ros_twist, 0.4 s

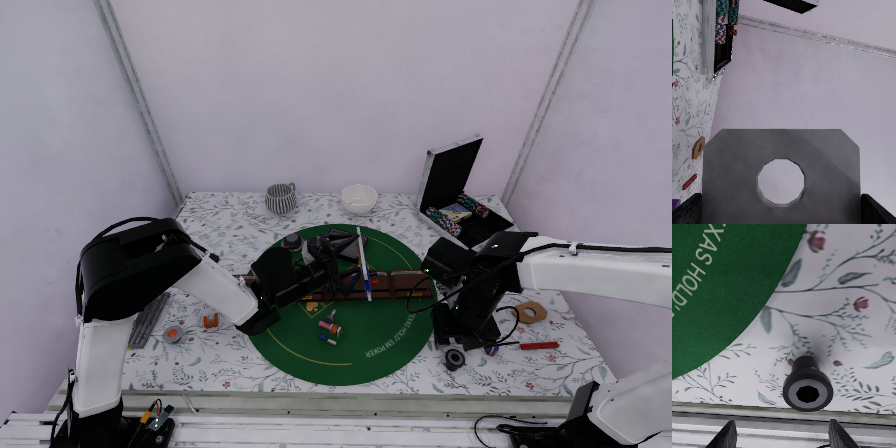R 153 -216 78, -1 6 -100, 3 -100 -6, 54. L 310 -33 166, 53 -84 9, 14 19 97, 89. Camera -167 -1 655, 76 2 -65, 2 -100 0

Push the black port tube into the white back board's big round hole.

right_twist: {linear: {x: -0.001, y: -0.001, z: 0.000}, angular: {x: 0.00, y: 0.00, z: 0.00}}
right_gripper: {position: 0.054}
left_twist: {linear: {x: 0.000, y: 0.000, z: 0.000}, angular: {x: 0.00, y: 0.00, z: 0.00}}
left_gripper: {position: 0.077}
